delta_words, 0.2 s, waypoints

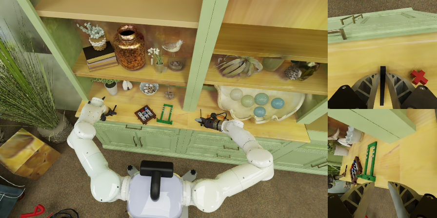R 251 1113 612, -67 54 51, 62 79 -1, 20. L -417 1207 720, 7 94 33, -97 -1 23, 7. Camera 1222, 1 84 54, 100 -1 0

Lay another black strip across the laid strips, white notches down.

R up 1 away 1 tipaway 0 open 1 L left 1 down 1 away 1 tipaway 0 close 7
